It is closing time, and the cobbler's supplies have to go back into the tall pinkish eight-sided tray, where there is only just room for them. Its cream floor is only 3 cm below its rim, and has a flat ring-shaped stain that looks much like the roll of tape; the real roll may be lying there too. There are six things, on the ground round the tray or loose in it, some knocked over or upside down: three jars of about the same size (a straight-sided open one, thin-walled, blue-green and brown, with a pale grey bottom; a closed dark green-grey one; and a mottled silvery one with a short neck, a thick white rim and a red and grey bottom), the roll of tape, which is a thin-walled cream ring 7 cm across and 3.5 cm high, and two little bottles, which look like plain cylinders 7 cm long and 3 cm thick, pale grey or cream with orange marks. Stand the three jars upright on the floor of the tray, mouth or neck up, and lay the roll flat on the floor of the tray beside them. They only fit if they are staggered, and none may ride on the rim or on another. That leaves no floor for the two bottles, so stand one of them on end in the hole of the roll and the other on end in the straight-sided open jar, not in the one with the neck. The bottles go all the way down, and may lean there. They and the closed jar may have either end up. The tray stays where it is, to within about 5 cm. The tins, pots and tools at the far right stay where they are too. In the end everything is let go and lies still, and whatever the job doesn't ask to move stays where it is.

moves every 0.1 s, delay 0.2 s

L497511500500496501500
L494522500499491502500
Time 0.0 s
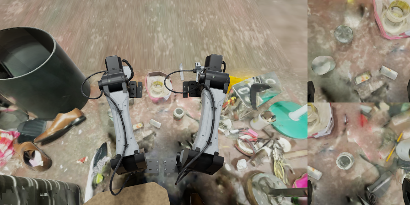C561 R548657349499590544600501499098 L471655350503588547600498498098

L490533501499486504500
L487533504501482507500
L487524506504483507500
L484523509506479507500
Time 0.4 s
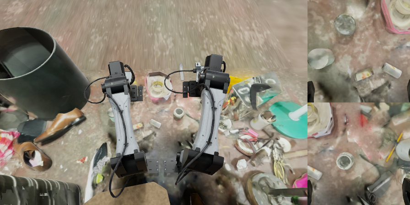C561 R548657349499590544600501499098 L469667349497591540600500506098

L481524510507476508500
L485515508507481506500
L484514509508479506495
L483515510510476507495
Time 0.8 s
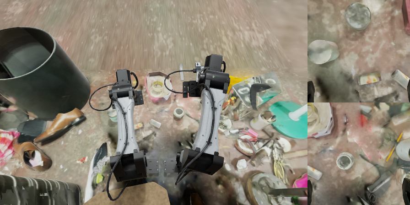C561 R548657349499590544600501499098 L466679349485592537597507524098

L483522508510474508495
L482524507510472508500
L481519508513471509500
L480516508515471509500
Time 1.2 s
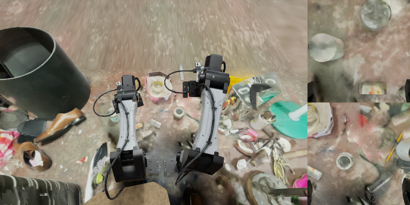C561 R548657349499590544600501499098 L463689350472589535590511543092

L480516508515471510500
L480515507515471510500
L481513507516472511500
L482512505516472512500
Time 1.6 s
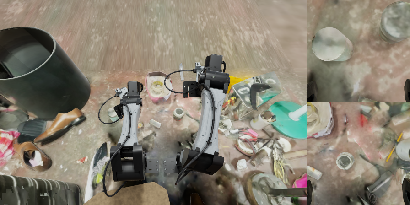C561 R548657349499590544600501499098 L460697350457583534575512565092

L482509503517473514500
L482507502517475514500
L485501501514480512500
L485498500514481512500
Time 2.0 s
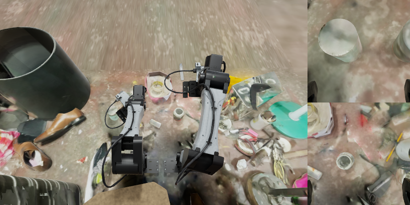C561 R548657349499590544600501499098 L456704351441575531557511581092

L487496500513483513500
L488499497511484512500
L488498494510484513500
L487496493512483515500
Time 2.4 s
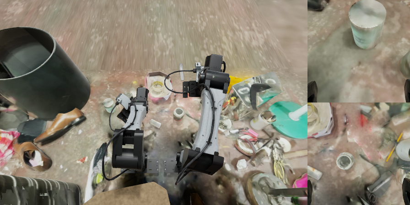C561 R548657349499590544600501499098 L454705351431566529544506590092

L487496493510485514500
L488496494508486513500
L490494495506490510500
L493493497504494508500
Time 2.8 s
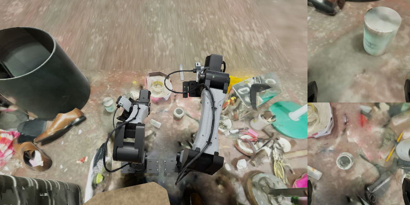C561 R548657349499590544600501499098 L451706350422557525531501595092

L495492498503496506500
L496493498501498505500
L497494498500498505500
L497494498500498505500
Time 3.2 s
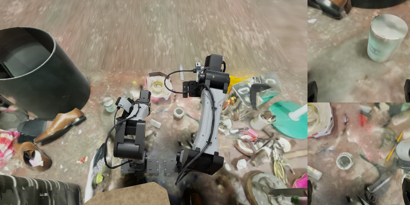C561 R548657349499590544600501499098 L450706350419554523527499596092

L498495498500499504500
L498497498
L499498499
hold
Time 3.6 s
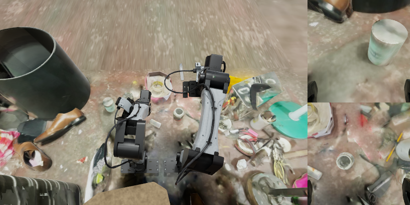C561 R548657349499590544600501499098 L450705350417551523526498597092

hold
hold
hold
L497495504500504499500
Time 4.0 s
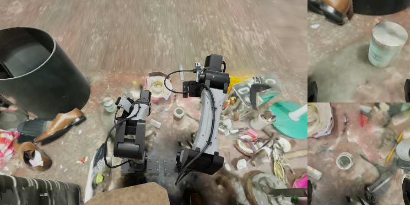C561 R548657349499590544600501499098 L449705350416550523526499597092

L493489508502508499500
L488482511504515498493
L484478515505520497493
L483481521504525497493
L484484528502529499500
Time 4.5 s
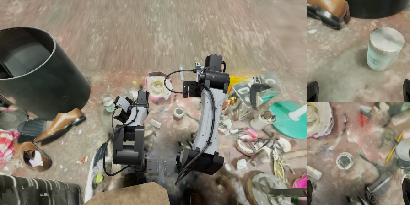C561 R548657349499590544600501499098 L446701350419550530533497594085

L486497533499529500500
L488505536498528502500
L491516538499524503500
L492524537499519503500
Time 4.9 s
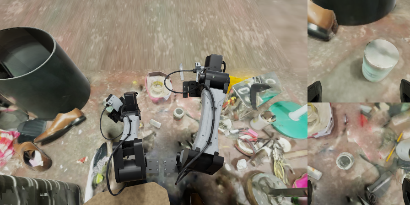C561 R548657349499590544600501499098 L439700354427552544550498586082

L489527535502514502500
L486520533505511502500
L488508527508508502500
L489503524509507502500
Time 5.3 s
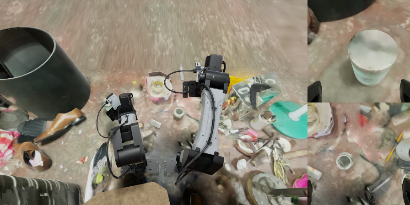C561 R548657349499590544600501499098 L435712360432556548560505580082

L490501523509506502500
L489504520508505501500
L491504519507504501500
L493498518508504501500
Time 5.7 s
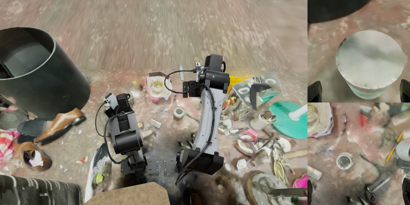C561 R548657349499590544600501499098 L432717364433555550562505578082

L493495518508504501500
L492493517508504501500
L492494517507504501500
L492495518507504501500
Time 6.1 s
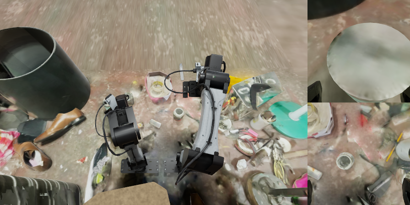C561 R548657349499590544600501499098 L431720365433554551562504578082

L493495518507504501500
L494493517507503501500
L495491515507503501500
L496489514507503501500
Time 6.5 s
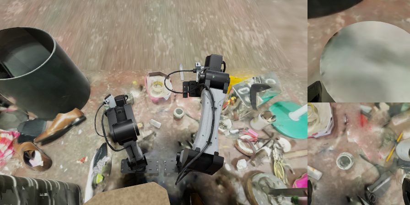C561 R548657349499590544600501499098 L429723367433554551563504578082

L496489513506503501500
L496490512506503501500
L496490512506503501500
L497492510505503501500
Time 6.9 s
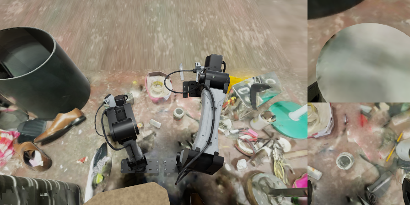C561 R548657349499590544600501499098 L429722368433553552563503578082

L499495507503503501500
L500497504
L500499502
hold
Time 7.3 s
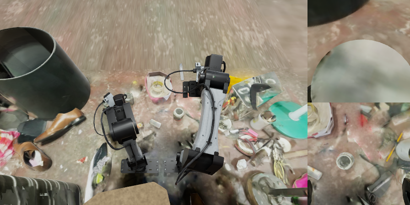C561 R548657349499590544600501499098 L428720370434551556565500576082

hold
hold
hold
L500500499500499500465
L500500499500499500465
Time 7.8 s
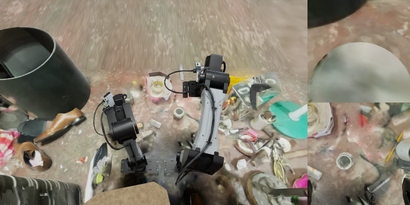C561 R548657349499590544600501499098 L428720370435550556565500576082

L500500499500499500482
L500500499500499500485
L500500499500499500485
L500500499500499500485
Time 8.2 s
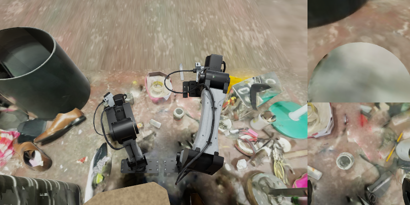C561 R548657349499590544600501499098 L428720370434550556565500576063

R497503503499499500500 L501488499
R493505507499497500500 L501475499
R488510512498495500500 L501469494499498496490
R484513516498494500500 L500465491501497493490
R482516520498493499500 L501470488502495486490
R481518522498493499500 L502481482501494480490
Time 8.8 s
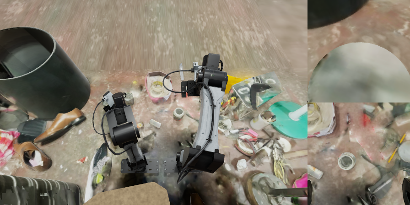C561 R545659352497591541600501504098 L429714369435553554564500576063

R480520523498492499500 L505493480498493476490
R480520524498491499500 L509498480496493474490
R480521524498490499500 L512500483494493473490
R480521524498490499500 L513500484493493472490
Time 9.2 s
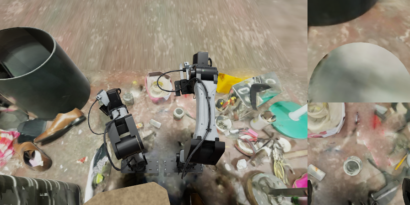C561 R538666358494593537599501513098 L427709365442566548557491582063

R480521523498488499500 L513499485493493472490
R479521522498487498500 L514502485492493472490
R479521522498487498500 L516507485490493472490
R478520522498486498500 L518511484488493471490
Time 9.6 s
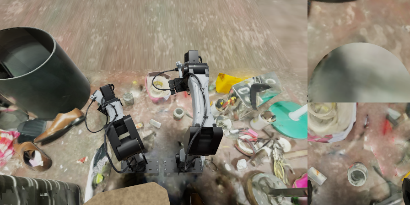C561 R533673365491594532597501523098 L428707362456581540547483586063

R478519523498486498500 L518511483487493471490
R478516524499486499500 L518508484488492471490
R478513525500486499500 L518507484488492471490
R478512524500485499500 L520506483488492471490
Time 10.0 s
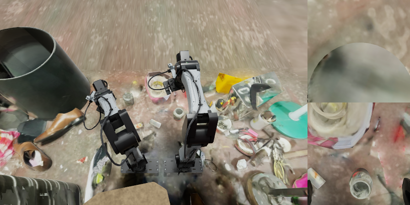C561 R527682371490596525593501536098 L429709360475593527536483592063

R476512524500485499500 L521506483488492471490
R475513523499485499500 L521505483488492471490
R475514523499485499500 L522505483489492470490
R475514522499485499500 L523504483489491470490
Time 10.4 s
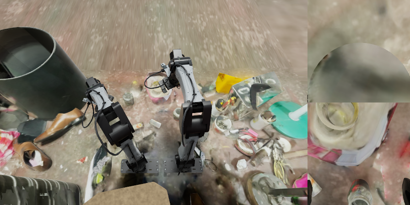C561 R521688378489597521588500547098 L430711359496599516525486596063

R475514522498485498500 L524504483489491470490
R475513521498486498500 L525504483488491469490
R476512519498487498500 L525505483488490469490
R479511514497488498500 L525506483488490469490
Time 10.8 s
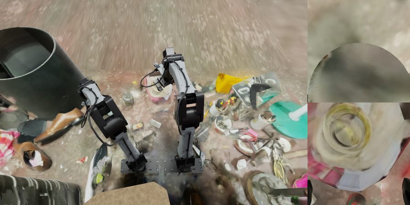C561 R514694387488598518581499559098 L431714357517598508515490598063

R484508510497490498500 L525509483490490471490
R488506506497492498500 L525510485492492475490
R491505502497493498500 L524508487493493479490
R493503500497495498500 L521502490495495483490
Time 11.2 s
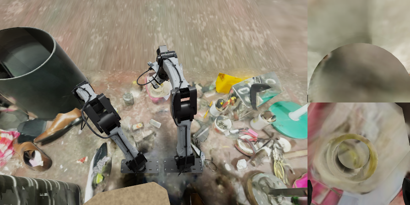C561 R509697392488598516575499566098 L432720355537593502505496600063

R495503498497496499500 L519501492496496487490
R496503498497497499500 L517500492496497489490
R497503497497497499500 L517501492496497490490
R496503498498497499500 L516504492496497491490
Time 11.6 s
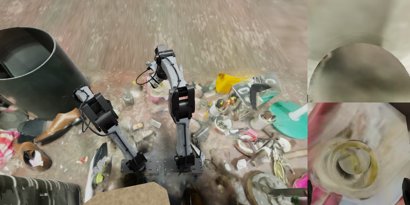C561 R507698393488598515573499568098 L434723355543590502503497600063

R496504498498497499500 L516505491496497491490
R496504498498497499500 L517507491496497491490
R496504498498497499500 L517506490496498491490
R496503498498497499500 L516505490496498491490
